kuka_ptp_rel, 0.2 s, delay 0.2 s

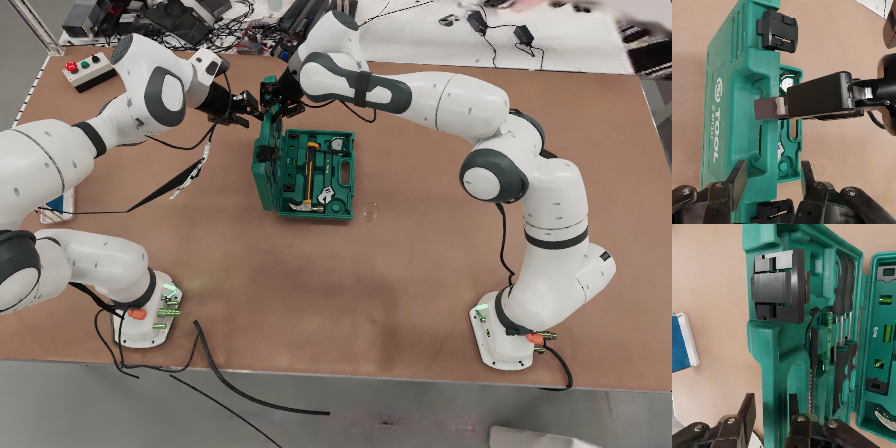R joints 36 41 21 -69 19 130 36, 457 186 297, -13 58 -81, 3 -81 -58, 30. L joints -8 -30 -23 -146 -51 136 -3, 399 214 350, 24 -55 -80, 3 -82 57, 49. Camera -257 -22 1172, 41 0 -91, 5 -100 2

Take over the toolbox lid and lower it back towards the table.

R: PTP_REL {A1 0.03, A2 0.12, A3 0.00, A4 0.23, A5 -0.03, A6 -0.09, A7 0.05}
L: PTP_REL {A1 0.02, A2 0.25, A3 -0.03, A4 0.24, A5 0.01, A6 -0.08, A7 -0.11}
L: GRIP(50.3)
